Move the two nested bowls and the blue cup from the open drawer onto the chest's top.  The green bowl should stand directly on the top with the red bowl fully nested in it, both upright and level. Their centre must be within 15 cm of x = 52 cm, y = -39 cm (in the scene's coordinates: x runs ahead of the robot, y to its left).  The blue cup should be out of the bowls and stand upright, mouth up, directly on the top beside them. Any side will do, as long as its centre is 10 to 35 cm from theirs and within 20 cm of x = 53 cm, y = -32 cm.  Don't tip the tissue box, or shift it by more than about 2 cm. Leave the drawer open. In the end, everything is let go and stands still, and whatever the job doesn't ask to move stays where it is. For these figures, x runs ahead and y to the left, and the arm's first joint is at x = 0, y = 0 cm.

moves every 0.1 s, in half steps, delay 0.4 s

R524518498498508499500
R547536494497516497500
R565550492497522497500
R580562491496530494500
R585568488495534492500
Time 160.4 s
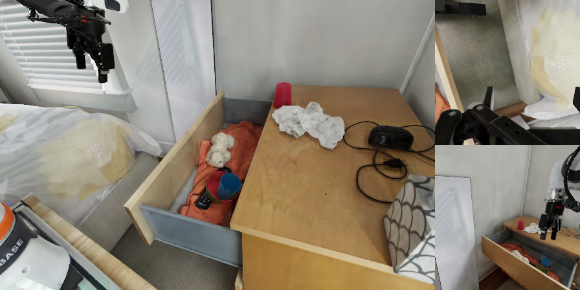C536 R407546393465594501421471555088e396439286

R583564489493536491500
R583564489493538489500
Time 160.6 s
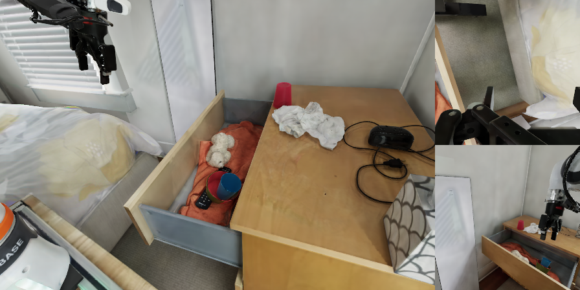C536 R409548393465594501423471557088e396439287

R584564490491542488500
R571554492493536489500
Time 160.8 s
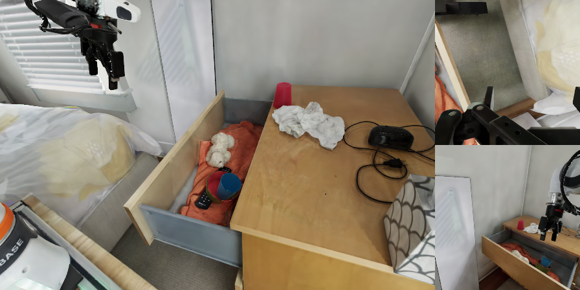C536 R414552392466594502427472562088e397439289

R572556490491540488500
R574558489491544488500
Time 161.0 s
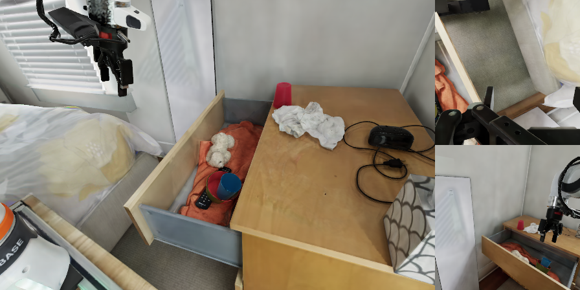C536 R420556391467594503432474568088e399439291

R561548490493536489500
R566552488493538489500
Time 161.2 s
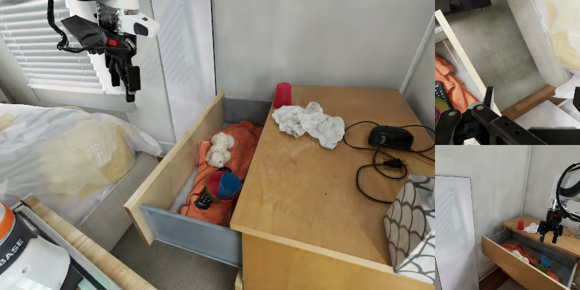C536 R425561391469595505438476575088e400439294

R572556488491544488500
R559544490493536491500
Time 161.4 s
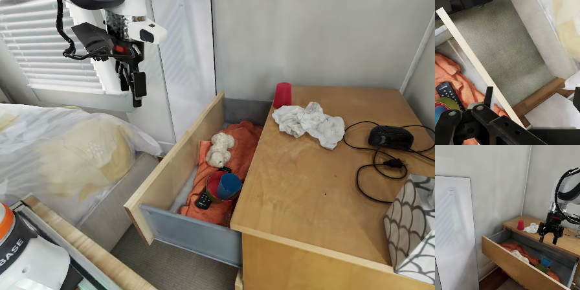C536 R430564390471596506445479581088e401439296

R564550489493538491500
R568554488493542489500
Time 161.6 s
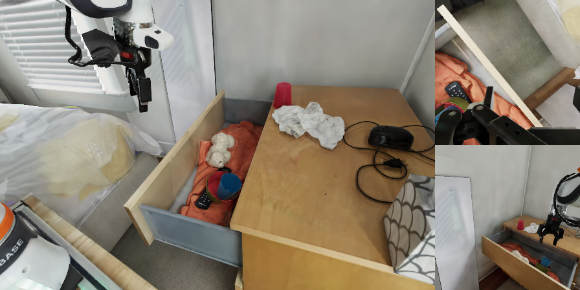C536 R434568390474596506452481586088e403439298

R579562488491548488500
R582570485490552488500
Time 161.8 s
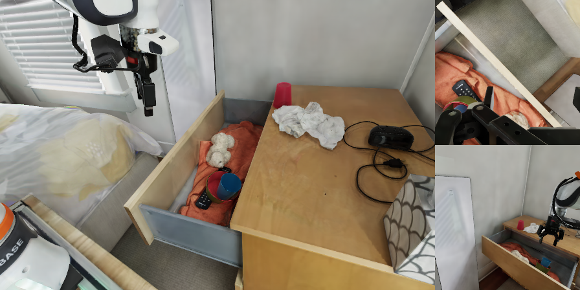C536 R438571389476597507460484590088e404439300

R584574486488554487500
R583576488488554487500
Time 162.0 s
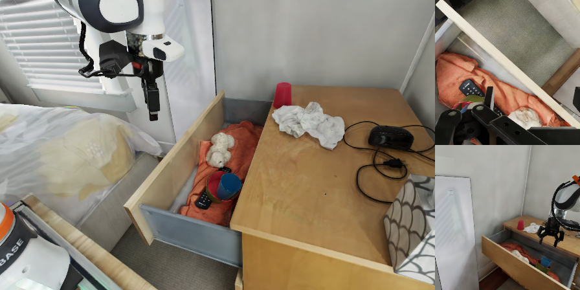C536 R442575388478597507468485594088e406440303

R563554495493540491500
R565554498493538491500
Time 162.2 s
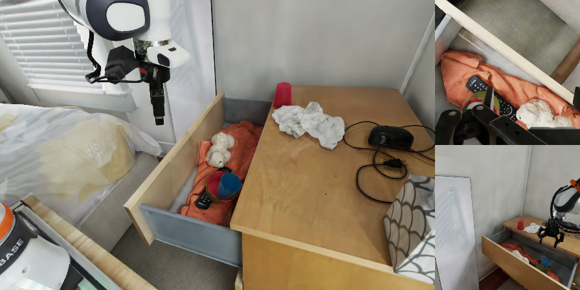C536 R447579388481598508478488597088e408440306

R570556500493542489500
R560546498495534490500
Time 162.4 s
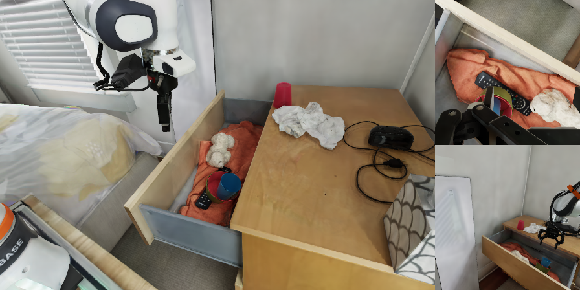C536 R452584386484599507491491599088e411442309

R565556498493536491500
R567562497493538491500
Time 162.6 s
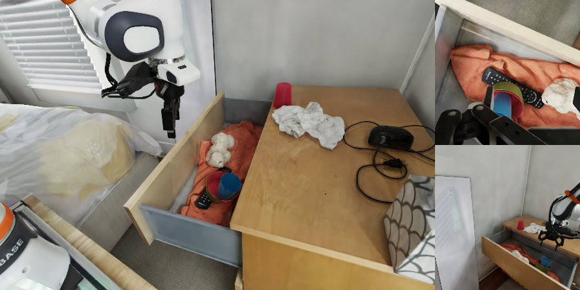C536 R456588385487599506501494600088e414443313

R565556498493536491500
R567564497493536491500
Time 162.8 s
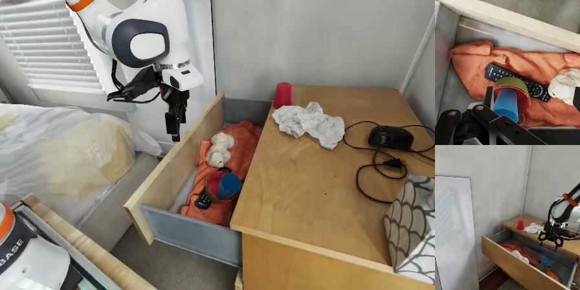C536 R460592385489599506510495599088e416444316

R569570497493536489500
R568570499495534490500
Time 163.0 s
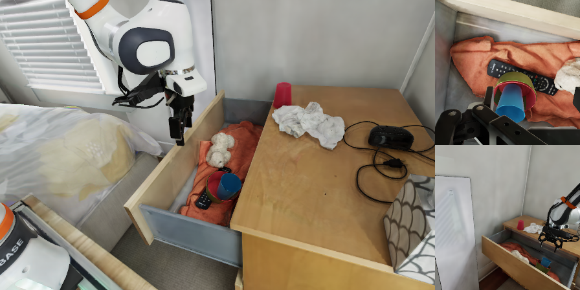C536 R463595384491599505518497598088e418446319

R568578499495532490500
R566584499495532492500
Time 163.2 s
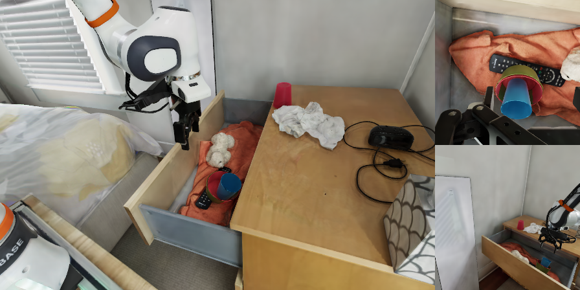C536 R467599383493600504527498596088e421448322

R564584500495530492500
R552566502496524492500
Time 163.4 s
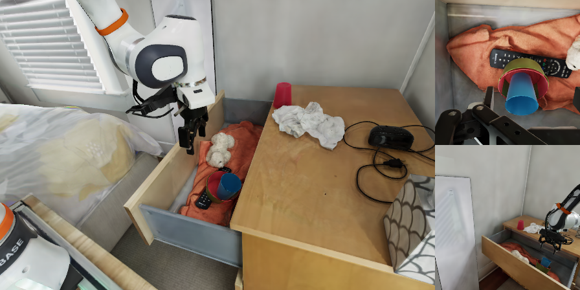C536 R472604382495600503535499594088e424451326

R543560505499516496500
R536550507501510496500
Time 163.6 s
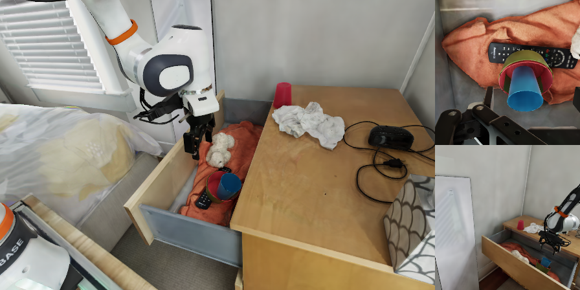C536 R476609382497600502541500591088e427454330

R531544507501508496500
R528540506503506497500
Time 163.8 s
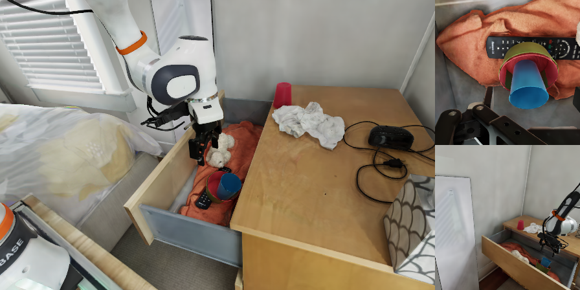C536 R479615381498600500547501588088e430458334

R524534504
R521528506
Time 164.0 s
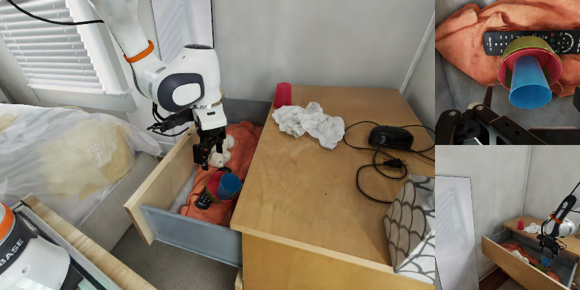C536 R482619380499600499550502587088e432461337

R519524505
R517522506
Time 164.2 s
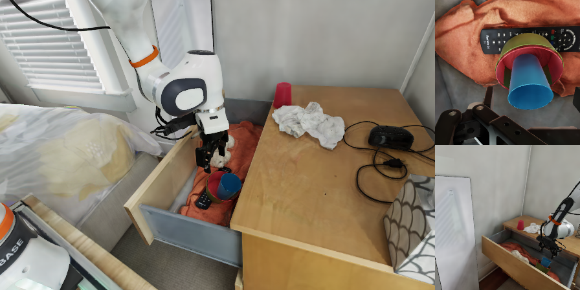C536 R483622380499600499551502586088e433464339

R517520506
R515520505
